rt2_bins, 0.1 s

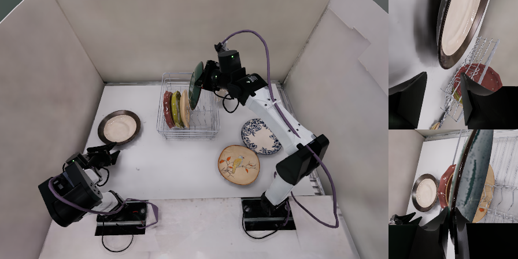R 421 -23 337, 73 52 -45, 24 -80 -54, 7. L 280 381 56, 87 -5 -49, 50 7 87, 47. Camera -105 8 852, 52 -2 -86, -3 -100 0

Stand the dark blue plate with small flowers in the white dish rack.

0 128 132 123 125 129 128 255 128 128 128 128 128 128 122
